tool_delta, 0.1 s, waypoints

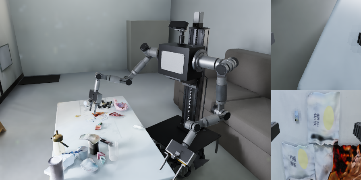R -370 777 1596, -20 97 -16, -59 1 81, 79. L 180 829 914, -58 69 -44, -64 -4 77, 92. Base. Camera 862, 0 34 94, 100 0 0

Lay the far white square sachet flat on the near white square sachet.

R481516541499500504493 L500500500 B500500500
